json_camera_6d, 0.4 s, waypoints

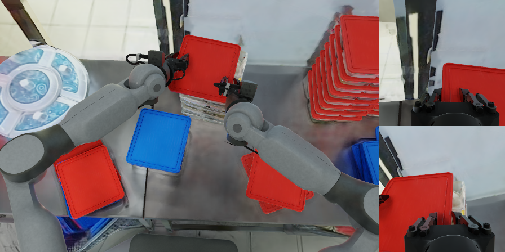R 133 -155 1083, -2 -48 88, 98 17 12, 31. L -23 -243 1122, 30 -47 83, 95 16 -25, 36. Camera 1261, 0 -41 -91
{"right": {"position": [0.133, -0.155, 1.083], "rotation": [0.210, -0.860, -0.465, 0.977, 0.175, 0.119], "gripper": 0.031}, "left": {"position": [-0.023, -0.243, 1.122], "rotation": [0.015, -0.866, -0.499, 0.953, 0.163, -0.255], "gripper": 0.036}}

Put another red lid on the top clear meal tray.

{"right": {"position": [0.142, -0.161, 1.095], "rotation": [0.228, -0.854, -0.468, 0.974, 0.194, 0.120], "gripper": 0.029}, "left": {"position": [0.004, -0.250, 1.136], "rotation": [0.039, -0.867, -0.496, 0.941, 0.199, -0.273], "gripper": 0.034}}
